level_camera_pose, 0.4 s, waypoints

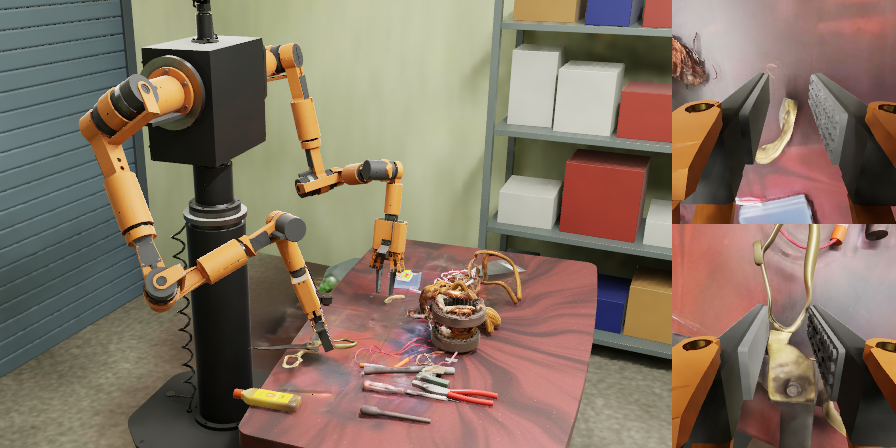R -22 887 1619, 33 94 5, 13 0 -99, 26. L 133 889 1921, -8 98 -17, -89 0 45, 27. Camera 939, 0 34 94, 100 0 0
R495722655533594505513500401026 L533722730492598483411500545027

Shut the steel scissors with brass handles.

R494722655533594505514500401000 L508725685494588454402503518028
